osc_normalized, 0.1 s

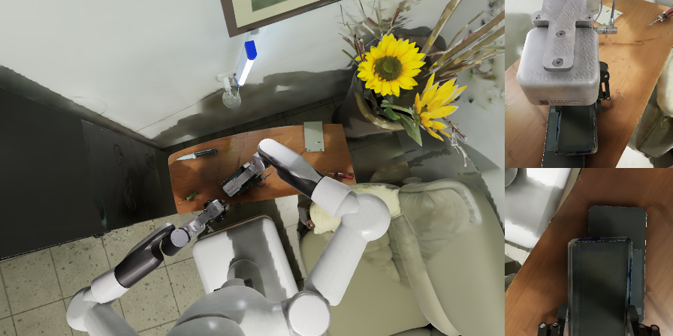R 404 -186 42, -12 31 -94, 93 37 0, 56. L 336 -66 94, 26 -64 -72, -92 -38 0, 13. Camera 336 -197 1308, 8 -1 -100, -31 -95 -1

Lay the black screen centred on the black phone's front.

[0.015, 0.072, -0.022, 0.000, 0.000, 0.000, -0.25, 0.000, 0.000, 0.000, 0.000, 0.000, 0.000, 0.66]
